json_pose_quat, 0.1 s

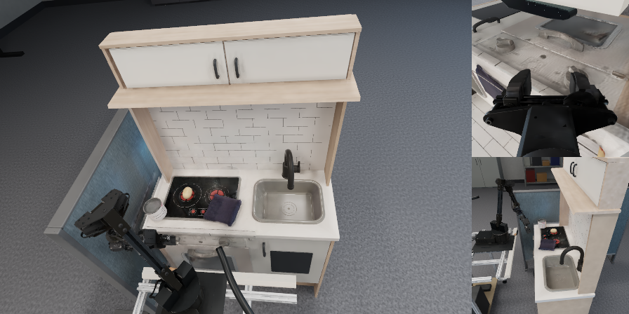R 163 115 7, 36 -53 -77, -3 82 -58, 51. Camera -195 -256 829, 66 18 -73, 13 -98 -12
{"arm": {"position": [0.163, 0.115, 0.007], "rotation": [0.172, -0.069, 0.937, -0.296], "gripper": 0.051}}

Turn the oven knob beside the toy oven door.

{"arm": {"position": [0.164, 0.110, 0.035], "rotation": [0.173, -0.048, 0.960, -0.213], "gripper": 0.055}}
